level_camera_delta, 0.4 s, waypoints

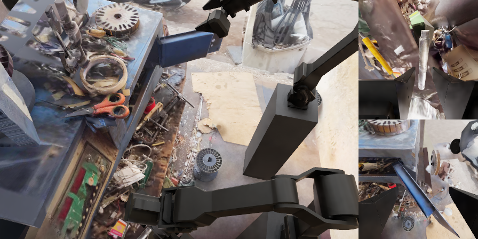R 68 516 657, -74 64 21, 26 -1 97, 86. L -73 761 137, -38 93 1, 72 30 -63, 27. Camera 792, 0 85 53, 100 0 0

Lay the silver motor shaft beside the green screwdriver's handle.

R500500500 L494515500500500500499
